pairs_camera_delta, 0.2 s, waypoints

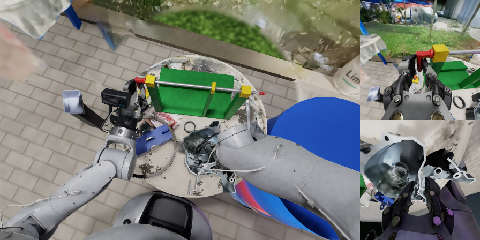R 126 145 725, -7 31 95, 40 88 -26, 27. L -128 -110 637, 20 -94 27, 98 19 -6, 14. Camera 805, 0 -28 -96

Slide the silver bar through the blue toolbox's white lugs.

R: position x=-6 y=-7 z=-33 rotation rx=-0.1 ry=-1.5 rz=+0.4 grip=+1 | L: position x=-16 y=-2 z=+1 rotation rx=+0.0 ry=+0.1 rz=-0.3 grip=-14
